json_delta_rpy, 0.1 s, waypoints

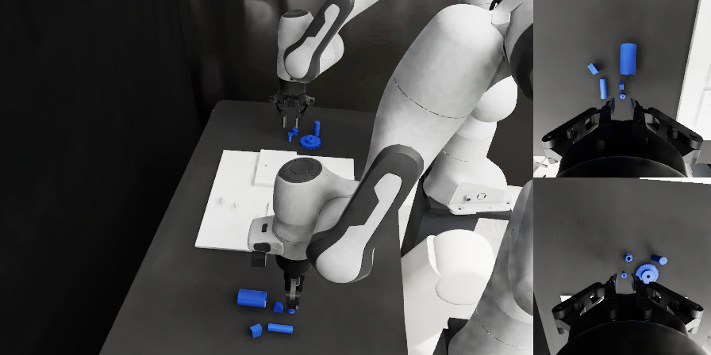R 453 -431 71, 0 1 -100, -100 -6 0, 28. L 380 188 61, 0 0 -100, 4 -100 0, 32. Camera 345 798 880, 11 -76 -64, -99 -15 0

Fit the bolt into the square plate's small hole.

{"right": {"position": {"x": 1.2, "y": 3.5, "z": -2.7}, "rotation": {"roll": -0.4, "pitch": 0.4, "yaw": -1.4}}, "left": {"position": {"x": 0.0, "y": 0.2, "z": 0.0}, "rotation": {"roll": 0.0, "pitch": -0.1, "yaw": 0.0}}}
